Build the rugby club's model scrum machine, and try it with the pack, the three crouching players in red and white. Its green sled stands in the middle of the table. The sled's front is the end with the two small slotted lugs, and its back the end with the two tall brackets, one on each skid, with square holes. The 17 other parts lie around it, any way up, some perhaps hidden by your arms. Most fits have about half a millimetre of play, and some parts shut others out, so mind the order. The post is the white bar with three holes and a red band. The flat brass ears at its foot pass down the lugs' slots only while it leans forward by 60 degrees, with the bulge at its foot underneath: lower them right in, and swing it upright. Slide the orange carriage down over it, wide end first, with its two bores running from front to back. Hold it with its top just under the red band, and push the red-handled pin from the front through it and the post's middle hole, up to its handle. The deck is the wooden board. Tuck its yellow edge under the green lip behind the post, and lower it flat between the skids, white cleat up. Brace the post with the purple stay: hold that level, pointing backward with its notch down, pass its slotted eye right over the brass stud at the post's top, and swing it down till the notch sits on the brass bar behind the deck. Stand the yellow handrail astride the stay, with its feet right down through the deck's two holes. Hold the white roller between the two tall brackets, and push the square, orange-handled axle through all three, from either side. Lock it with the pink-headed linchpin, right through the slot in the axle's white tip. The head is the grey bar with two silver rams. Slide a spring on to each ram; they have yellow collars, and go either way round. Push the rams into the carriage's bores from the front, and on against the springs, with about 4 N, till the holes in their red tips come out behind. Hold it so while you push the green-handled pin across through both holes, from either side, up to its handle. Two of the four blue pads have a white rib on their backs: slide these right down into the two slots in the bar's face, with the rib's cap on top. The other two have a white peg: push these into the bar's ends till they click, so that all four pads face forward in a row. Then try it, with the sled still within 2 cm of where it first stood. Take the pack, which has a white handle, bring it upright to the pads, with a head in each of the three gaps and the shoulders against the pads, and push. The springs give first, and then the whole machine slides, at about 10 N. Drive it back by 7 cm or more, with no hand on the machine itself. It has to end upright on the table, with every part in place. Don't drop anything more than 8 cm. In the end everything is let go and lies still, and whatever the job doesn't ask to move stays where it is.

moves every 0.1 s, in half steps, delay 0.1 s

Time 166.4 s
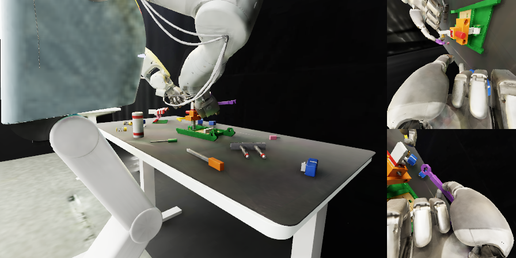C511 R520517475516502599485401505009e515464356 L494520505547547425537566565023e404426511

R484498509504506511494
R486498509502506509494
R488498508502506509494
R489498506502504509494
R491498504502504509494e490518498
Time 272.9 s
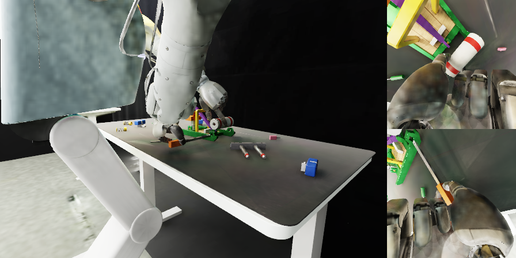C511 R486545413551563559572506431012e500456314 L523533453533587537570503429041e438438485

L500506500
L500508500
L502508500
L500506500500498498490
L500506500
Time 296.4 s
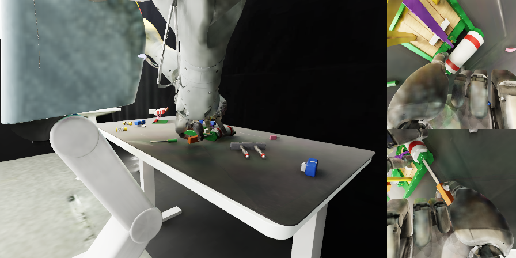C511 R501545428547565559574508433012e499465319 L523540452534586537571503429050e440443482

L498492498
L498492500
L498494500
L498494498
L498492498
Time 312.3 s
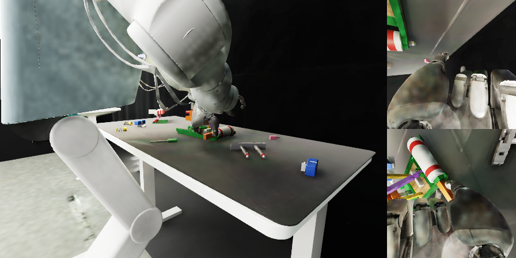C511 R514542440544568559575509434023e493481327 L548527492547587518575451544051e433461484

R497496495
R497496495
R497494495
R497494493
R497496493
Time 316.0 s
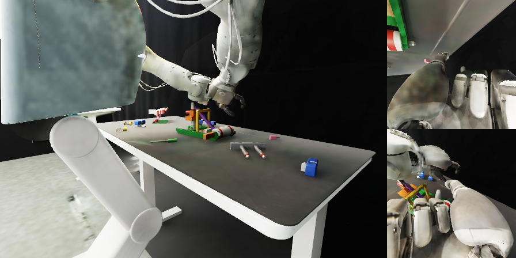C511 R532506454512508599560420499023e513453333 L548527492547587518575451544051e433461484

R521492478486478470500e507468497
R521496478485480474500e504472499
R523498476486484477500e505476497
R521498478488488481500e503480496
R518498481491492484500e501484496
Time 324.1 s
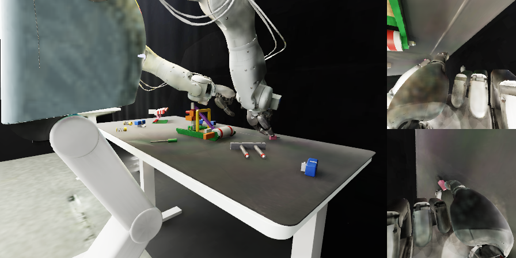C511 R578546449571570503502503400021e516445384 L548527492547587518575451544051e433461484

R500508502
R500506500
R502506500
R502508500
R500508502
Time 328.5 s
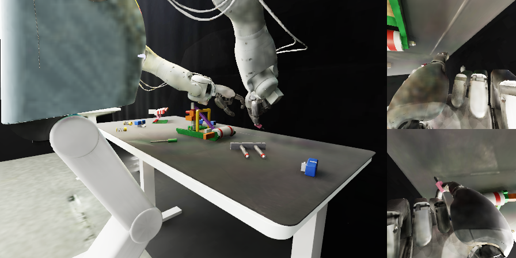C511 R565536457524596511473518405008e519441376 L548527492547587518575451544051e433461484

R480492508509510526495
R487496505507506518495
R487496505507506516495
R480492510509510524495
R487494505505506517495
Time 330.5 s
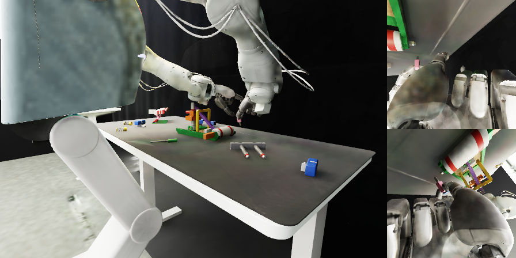C511 R547530465461582541436508423008e518451370 L548527492547587518575451544051e433461484

R489498504503504513495
R489498504506504511495
R489498504506506511495
R491500504504504511495
R493500505502504511495
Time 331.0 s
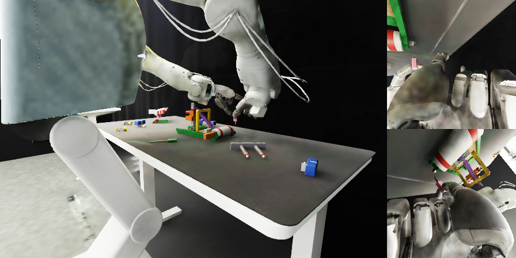C511 R545530467454576546432503427008e518454369 L548527492547587518575451544051e433461484

R491500504502504509495e496516491
R493500503502502509495e496518491
hold
R498502502
R496506501502502500495
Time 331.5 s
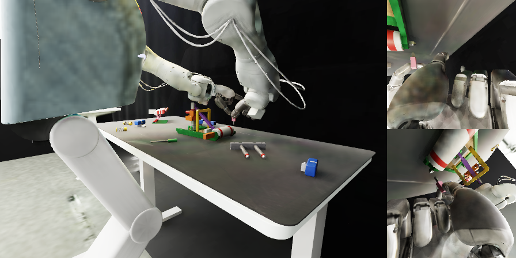C511 R543530467450572548431501428008e517457368 L548527492547587518575451544051e433461484

R496506501
R498508500
R498506502500500502495
R496506501
R496506501
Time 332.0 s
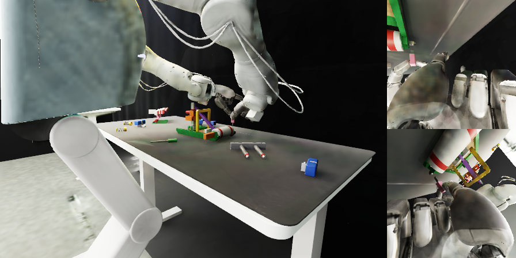C511 R542532468450571549430500428008e517458369 L548527492547587518575451544051e433461484

R498508502
R498506502502500502495
hold
hold
hold
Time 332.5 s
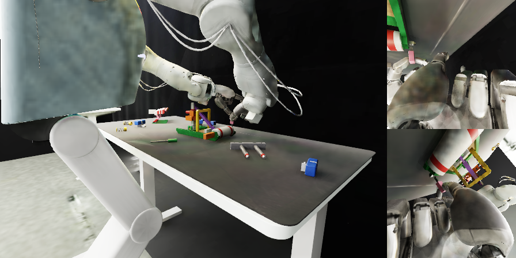C511 R542533468449571550430500428008e516459369 L548527492547587518575451544051e433461484

hold
R498502500500502498495
R498506500501504494495
R502506500
hold
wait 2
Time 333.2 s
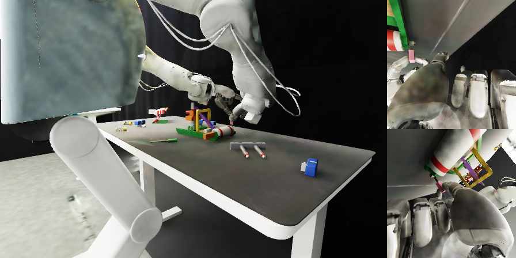C511 R542533468452571551429502430008e516459369 L548527492547587518575451544051e433461484

hold
R500504498
R500508498
R498506500
R498506502
R500508500
R498506500
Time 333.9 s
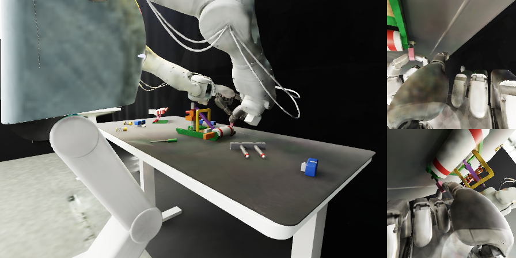C511 R542535468452572551429502430008e516460369 L548527492547587518575451544051e433461484

R500504502
R500506502
R500506500
R498506500
R498506502
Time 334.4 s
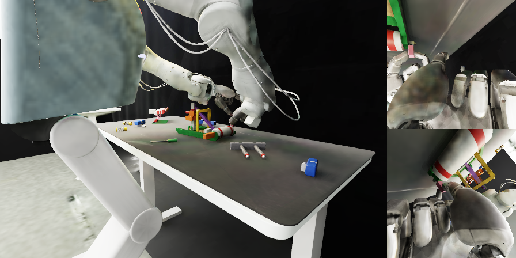C511 R542537468452572551429502430008e515461370 L548527492547587518575451544051e433461484

R500504502
Re497512495
Re497510493
hold
hold
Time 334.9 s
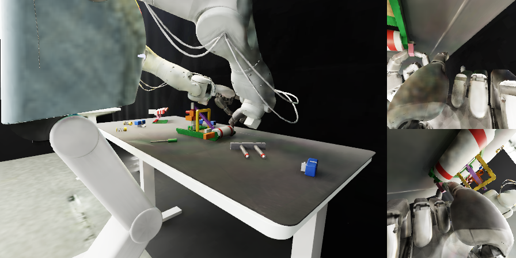C511 R542538468452572551429502430008e515463370 L548527492547587518575451544051e433461484

hold
hold
hold
R500500500500500500514
R500500500500500500511
R500500500500500500506
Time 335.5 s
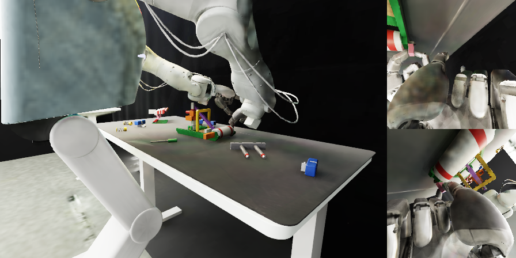C511 R542537468452571551429502430011e515463370 L548527492547587518575451544051e433461484

hold
hold
hold
R500498498
R501496496
R500496498
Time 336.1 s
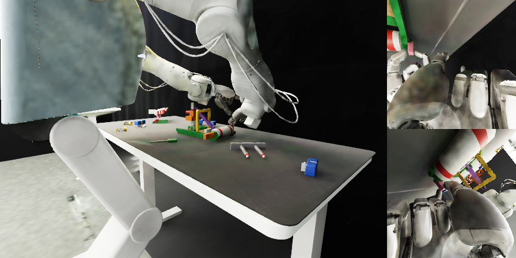C511 R541537468452571551429502430014e515463369 L548527492547587518575451544051e433461484

R502494498
R504492499
R505492497
R505492497
R504494499
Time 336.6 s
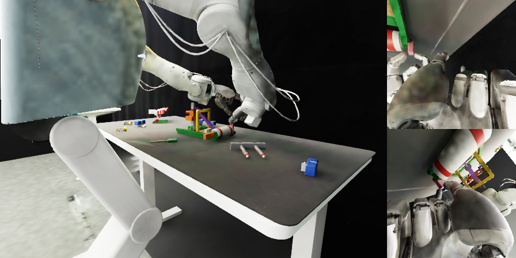C511 R542536467452571551429502430014e515462368 L548527492547587518575451544051e433461484

R502492498
R503492496
R505492497
R504492499
R504494499e498506491
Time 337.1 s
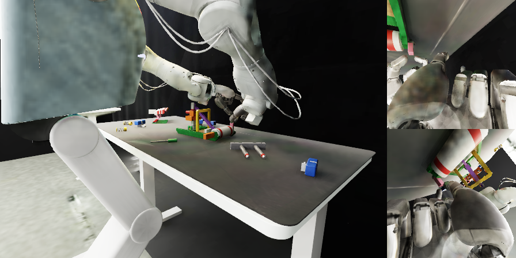C511 R542534467452571551429502430014e516461367 L548527492547587518575451544051e433461484

R502494498e498506489
R503494496
R505490497
R504490499
R504492499
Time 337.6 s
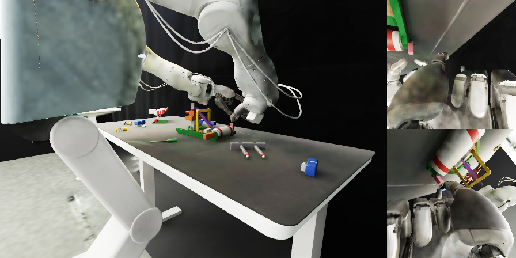C511 R543532466452571551429502429014e516461366 L548527492547587518575451544051e433461484

R502492498
R502494498
hold
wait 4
R494498499498498500500e500496498
R473490494494490499500e504488489
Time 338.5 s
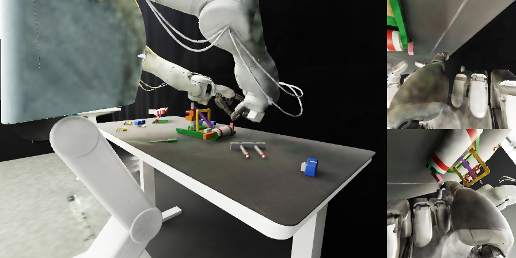C511 R543531466452572550429502429014e517459364 L548527492547587518575451544051e433461484

R450482487491480496500e509476477
R433474478488474491500e511466468
R421470469484470488500e510462461
R418466460484468487500e509462459
R425468458487470485500e505464458
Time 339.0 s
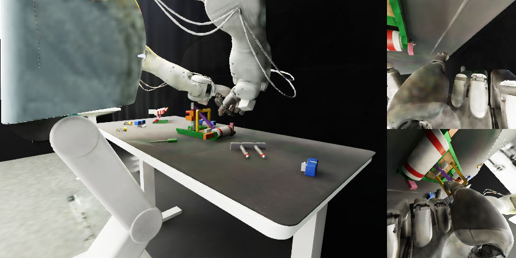C511 R526525461448580530447498415014e519453357 L548527492547587518575451544051e433461484

R435472458489474483500e502468462
R450478465493480486500e500476469
R472486478495488493500e500486482
R489496492e499494494
hold
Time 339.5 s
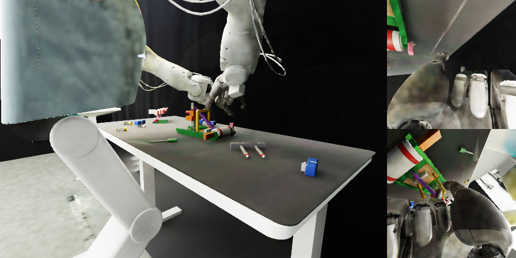C511 R512519452453587514464496407014e519446349 L548527492547587518575451544051e433461484

hold
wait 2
R493508496500498498500e500502498
R470530486498490491500e498510498
R443554472495480485500e497518495
R422564463495472483500e495524495
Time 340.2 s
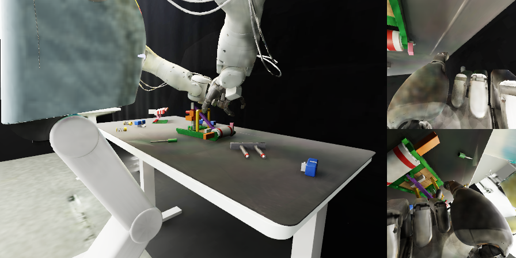C511 R506525449458590509471496404014e519448349 L548527492547587518575451544051e433461484

R411564459498470481500e493526492
R408556460500470480500e493526492
R416544464504470482500e493524492
R430530473506476489500e493520492
R458516485505486495500e495512495
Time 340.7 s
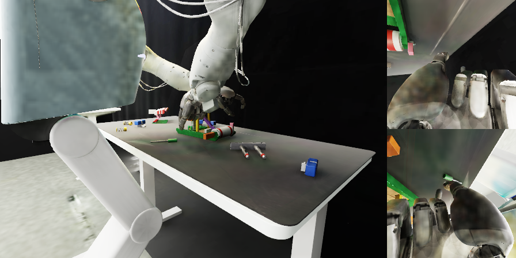C511 R483539440472596501497501400014e517454347 L548527492547587518575451544051e433461484

R485506495e498504498
hold
hold
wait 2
R498506500498508500507
R498514500498514500507
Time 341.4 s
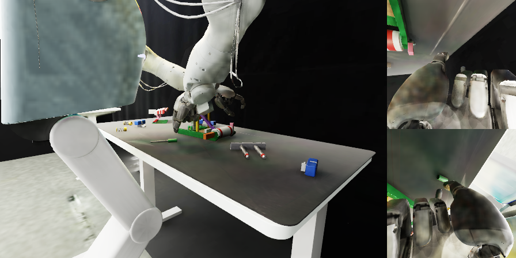C511 R481540439473596502497501400017e517455347 L548527492547587518575451544051e433461484

R498516500500512500500
R498512500500512500500
R498510500500510500500
R498510500
R498510500
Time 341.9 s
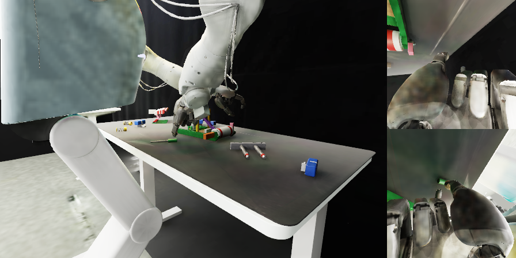C511 R481543439473596504488501401019e516457346 L548527492547587518575451544051e433461484

R498508500
R498508500500502500500
R500508500
R500508500
R500508502
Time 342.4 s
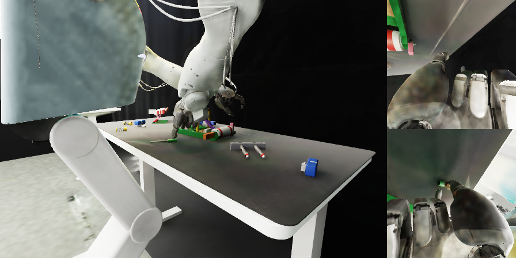C511 R480545439473596505487501401020e516458347 L548527492547587518575451544051e433461484

R498508502
R498508500
R500508500500502500500
R500508500
R498506500
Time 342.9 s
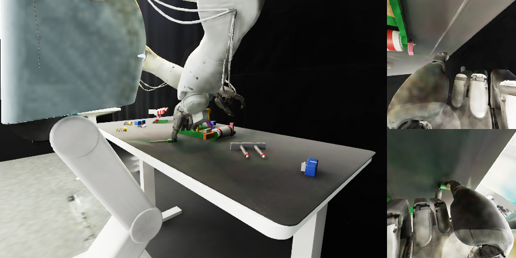C511 R480548439473596505486501401020e515459347 L548527492547587518575451544051e433461484

R498506500
R500506500
hold
hold
hold
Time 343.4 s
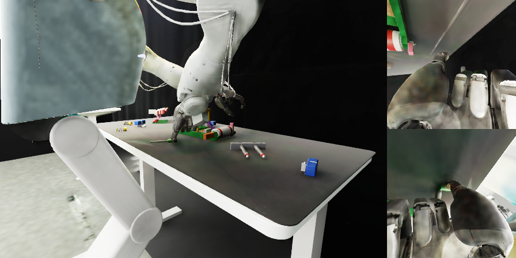C511 R480549439473596505486501401020e515460348 L548527492547587518575451544051e433461484

hold
R500500500500500500495
R500502500500500500495
R500504502
hold
R500502500
hold
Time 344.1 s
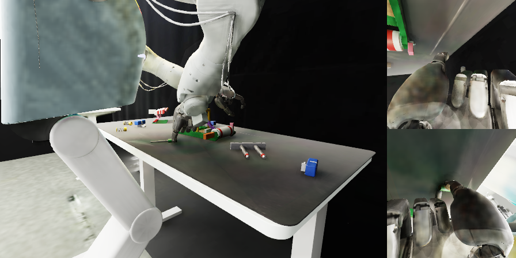C511 R480549439473596505486501401017e515460348 L548527492547587518575451544051e433461484

R500502500
R500504500
hold
R500500500
hold
R500498498
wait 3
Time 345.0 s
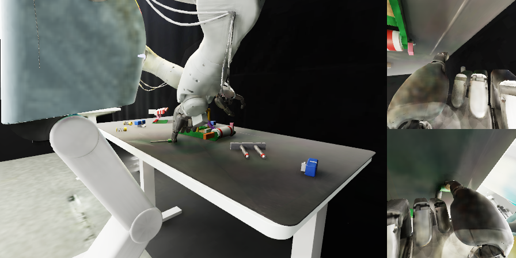C511 R480549439473596505486501401017e515460348 L548527492547587518575451544051e433461484

R502500498500500500485
R502500498500500500485
R500500500500500500492
R500500500500500500492
R500500500500500500492
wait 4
R500488500 L489500504500498502482
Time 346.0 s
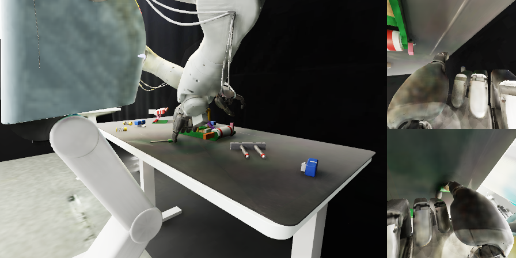C511 R480549439473596505486501401011e515460347 L548527492547587518575451544051e432461485

R502478498 L476500507499496504482
R504474499 L473502513499494504492
R502474500 L473502513500494502500
R509476498499502504492 L475500511500496502500
R516478493498504508492 L477500512499496504500
